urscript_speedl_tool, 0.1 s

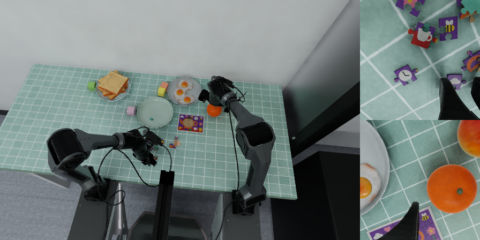R 180 878 543, 12 97 22, 88 0 -48, 99. L -141 961 305, 0 100 0, 79 0 -62, 26. Camera 979, 2 89 46, 100 -2 0

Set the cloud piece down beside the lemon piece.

speedl(in_tool([0.000, 0.000, 0.000, 0.00, 0.00, 0.00]), a=5) # right
rq_move(0) # right
speedl(in_tool([-0.004, -0.008, 0.018, 0.00, 0.00, 0.00]), a=5) # left
rq_move(186) # left
